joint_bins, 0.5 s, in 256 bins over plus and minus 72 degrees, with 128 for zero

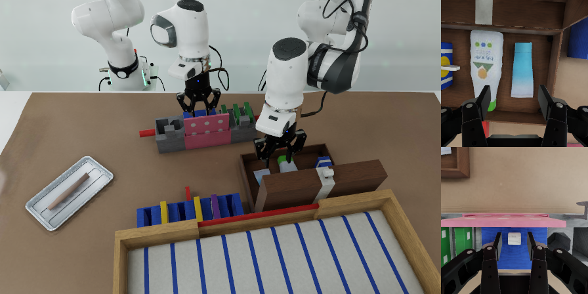R joints 23 -11 21 -144 -10 147 43, 373 -71 119, 26 4 -97, 17 -99 0, 41. L joints -13 10 -18 -113 14 129 -48, 568 153 141, 15 6 -99, 22 -98 -2, 62. Camera 1060 -13 860, -60 1 -80, 1 100 0

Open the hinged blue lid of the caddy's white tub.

128 128 128 128 128 128 128 117 128 130 128 127 129 131 127 180
